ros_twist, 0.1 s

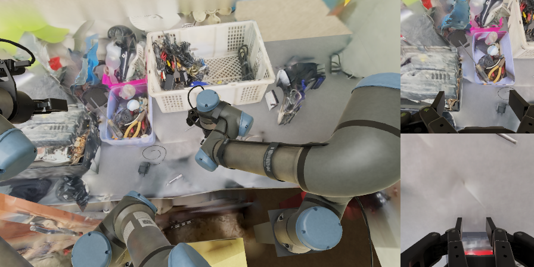R 388 -74 19, -6 -8 -99, 77 -63 0, 36. L 368 392 412, 46 0 -89, 2 -100 2, 87. Camera 5 3 952, 42 -2 -91, -10 -99 -2

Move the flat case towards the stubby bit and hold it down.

right_twist: {linear: {x: -0.008, y: -0.017, z: -0.006}, angular: {x: 0.00, y: 0.00, z: 0.00}}
right_gripper: {position: 0.036}
left_twist: {linear: {x: 0.000, y: 0.000, z: 0.000}, angular: {x: 0.00, y: 0.00, z: 0.00}}
left_gripper: {position: 0.087}
